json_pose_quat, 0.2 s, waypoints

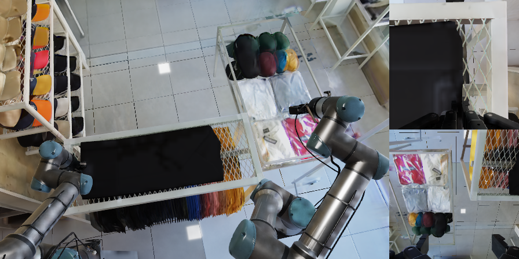R 370 -537 1034, 49 -1 -87, 2 100 0, 88. L 415 455 673, 1 0 -100, 6 100 0, 9. Camera -63 -19 2039, 39 -8 -92, -20 -98 0
{"right": {"position": [0.370, -0.537, 1.034], "rotation": [0.251, 0.010, 0.968, -0.001], "gripper": 0.088}, "left": {"position": [0.415, 0.455, 0.673], "rotation": [0.003, 0.032, 0.999, -0.002], "gripper": 0.009}}

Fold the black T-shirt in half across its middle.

{"left": {"position": [0.442, 0.393, 0.741], "rotation": [0.002, 0.032, 0.999, -0.002], "gripper": 0.000}}
